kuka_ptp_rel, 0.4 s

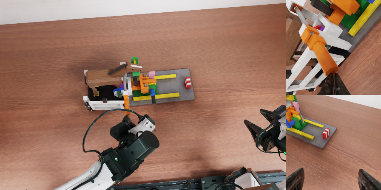R joints -66 61 44 -78 -64 -96, 192 -302 219, 79 42 -45, 47 -88 0, 59. L joints -58 68 27 -10 -46 14, 242 91 124, 83 2 -56, -45 -57 -69, 0. Camera 49 61 910, 33 -4 -94, -8 -100 1

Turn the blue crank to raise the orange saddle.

R: GRIP(59.9)
L: PTP_REL {A1 -0.85, A2 0.06, A3 -0.42, A4 -0.08, A5 -1.13, A6 -1.36}
